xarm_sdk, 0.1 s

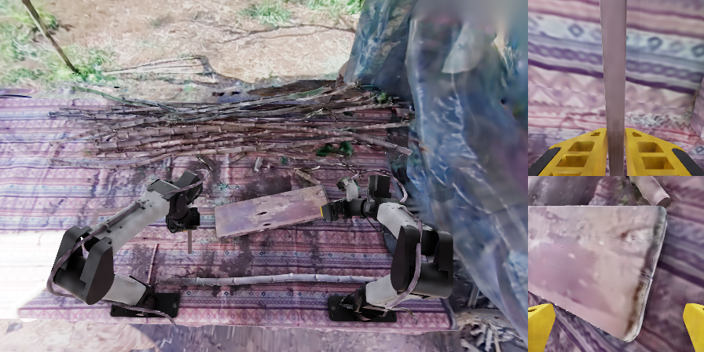R 323 -264 53, 38 59 -71, 49 -78 -39, 93. L 230 220 61, 2 -1 -100, 15 -99 1, 11. Camera -95 -19 957, 51 0 -86, 2 -100 1
right.set_servo_cartesian([323.2, -264.2, 52.9, -151.4, -35.7, 14.2])
right.set_gripper_position(840)
left.set_servo_cartesian([230.5, 220.0, 61.1, 179.2, -0.9, 8.6])
left.set_gripper_position(97)

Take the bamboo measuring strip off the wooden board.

right.set_servo_cartesian([310.3, -258.8, 42.8, -149.8, -33.6, 13.7])
right.set_gripper_position(850)
left.set_servo_cartesian([221.0, 241.3, 22.9, 180.7, 0.7, 12.1])
left.set_gripper_position(42)
